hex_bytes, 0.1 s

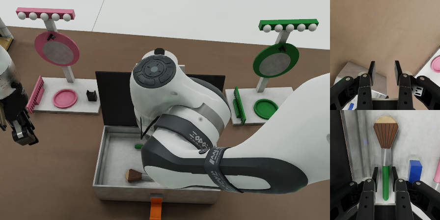R -10 658 368, 1 99 17, -3 17 -99, 25. L -299 553 336, 0 100 0, -45 -1 89, 37. Camera 733, 1 81 59, 100 -1 0

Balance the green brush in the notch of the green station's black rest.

7FF8017F8800800800B98800800800800800800959
